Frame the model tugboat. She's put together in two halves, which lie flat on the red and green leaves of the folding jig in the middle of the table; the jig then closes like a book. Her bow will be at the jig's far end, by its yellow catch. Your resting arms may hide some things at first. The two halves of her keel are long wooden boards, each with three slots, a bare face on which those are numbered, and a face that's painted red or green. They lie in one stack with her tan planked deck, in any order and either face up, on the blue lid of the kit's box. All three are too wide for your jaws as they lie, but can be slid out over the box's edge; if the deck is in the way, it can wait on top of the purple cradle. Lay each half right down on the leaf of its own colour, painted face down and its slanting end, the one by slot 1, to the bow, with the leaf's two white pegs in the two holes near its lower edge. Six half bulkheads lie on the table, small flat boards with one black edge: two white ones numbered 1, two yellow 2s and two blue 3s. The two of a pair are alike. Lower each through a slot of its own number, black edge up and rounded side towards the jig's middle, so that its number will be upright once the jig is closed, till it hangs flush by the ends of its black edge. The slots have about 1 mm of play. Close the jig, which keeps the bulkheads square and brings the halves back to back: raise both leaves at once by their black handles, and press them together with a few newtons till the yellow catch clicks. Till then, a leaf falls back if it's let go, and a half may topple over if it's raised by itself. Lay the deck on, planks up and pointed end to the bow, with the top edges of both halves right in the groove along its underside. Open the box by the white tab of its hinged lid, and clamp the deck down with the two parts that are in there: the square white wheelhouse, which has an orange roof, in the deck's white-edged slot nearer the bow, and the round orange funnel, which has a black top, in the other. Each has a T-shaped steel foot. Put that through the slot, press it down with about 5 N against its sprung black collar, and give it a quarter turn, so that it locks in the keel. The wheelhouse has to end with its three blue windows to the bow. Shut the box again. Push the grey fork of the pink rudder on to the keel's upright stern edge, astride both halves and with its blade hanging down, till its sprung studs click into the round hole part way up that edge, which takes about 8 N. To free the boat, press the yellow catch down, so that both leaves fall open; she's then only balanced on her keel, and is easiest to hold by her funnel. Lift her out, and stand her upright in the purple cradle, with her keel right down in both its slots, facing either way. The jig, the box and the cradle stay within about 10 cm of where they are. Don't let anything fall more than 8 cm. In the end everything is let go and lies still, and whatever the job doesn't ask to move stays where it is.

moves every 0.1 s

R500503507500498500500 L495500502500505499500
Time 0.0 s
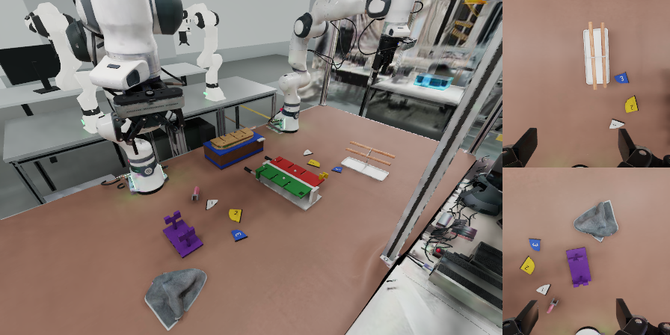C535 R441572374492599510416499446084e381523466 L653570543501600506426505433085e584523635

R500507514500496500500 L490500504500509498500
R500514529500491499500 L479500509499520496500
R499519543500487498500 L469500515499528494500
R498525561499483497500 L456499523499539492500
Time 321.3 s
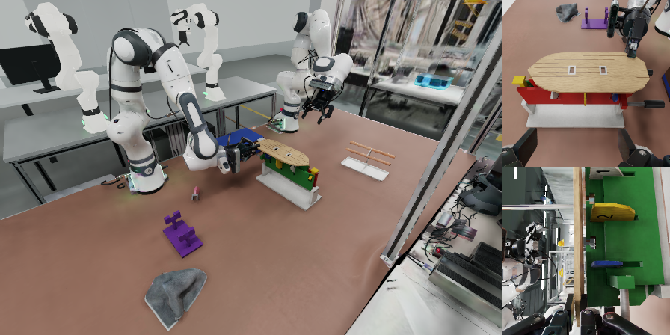C535 R510639499588502548499600497008e403528479 L570615513450572452431500572085e588522651

R517489502502499495492
R512495501501499497492
R507499500
R502501499
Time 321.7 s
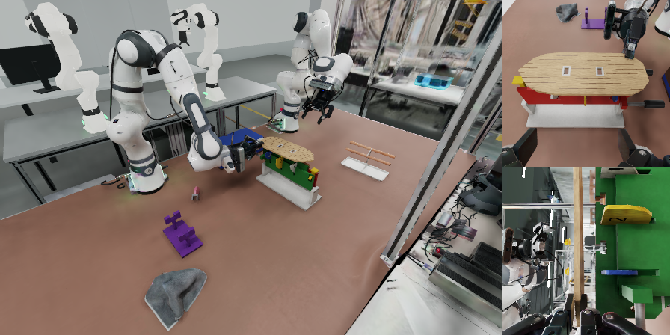C535 R514637499588498548503600499008e406529479 L570615513450572452431500572085e588522651

hold
R497499500
R497498501
R497498501
R497498501
R497498501
R497498501
R497498501
R497498501
R497498501
R497498501
R497498501
R497497501
R498497501
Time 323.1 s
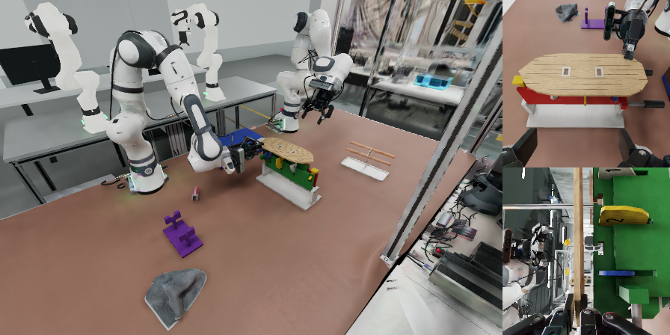C535 R514638499588498548503600499008e406529479 L570615513450572452431500572085e588522651

R498497500e497499495
R499498500
hold
R500501498
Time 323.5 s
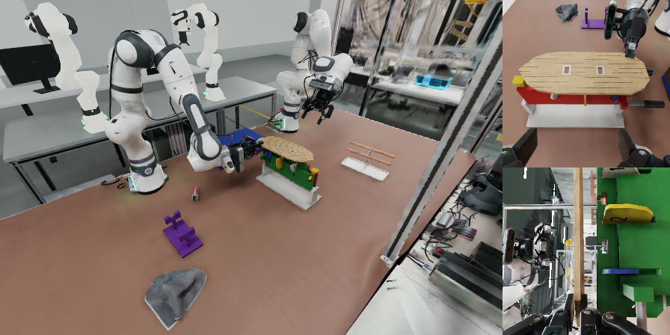C535 R513637499588497548504600499008e405529478 L570615513450572452431500572085e588522651

R500502499
R500502501
hold
hold
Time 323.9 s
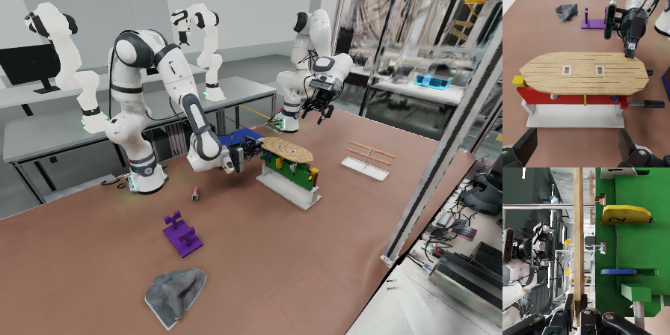C535 R513637499588498548503600499008e405529478 L570615513450572452431500572085e588522651

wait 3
R500506500501500501492
R499511501501501503492
R499511501
R499510501
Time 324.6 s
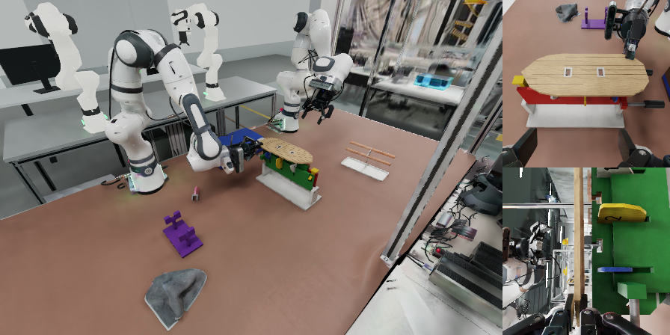C535 R513638500587500548501600498008e405529478 L570615513450572452431500572085e588522651

R500507500
R500506499
R501506499
R501506499
R501505499
R502505499
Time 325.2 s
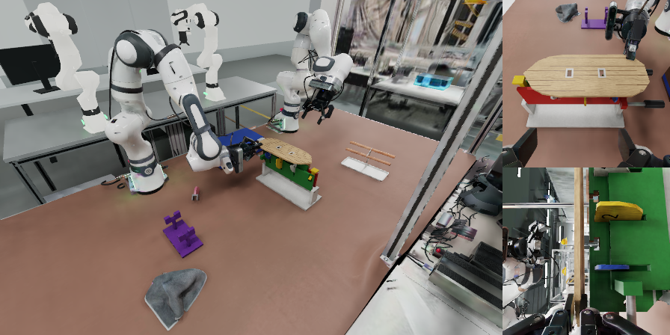C535 R512639500587500549501600498008e405529478 L570615513450572452431500572085e588522651

R502504499
R503503499
R503501499
R503499500
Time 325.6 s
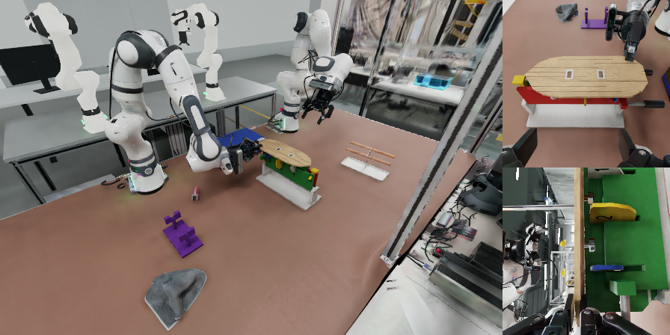C535 R512641499588501548499600499008e406529478 L570615513450572452431500572085e588522651

R503498501
R503498501
R502499501
R502499501
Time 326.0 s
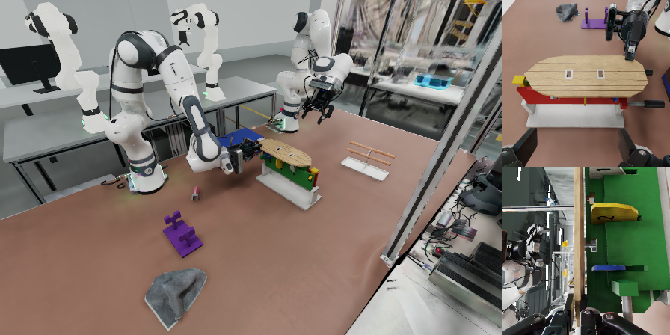C535 R512640500588500547500600500008e406529478 L570615513450572452431500572085e588522651

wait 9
R500502499500500499492
R501504499
R501505499
R501505499
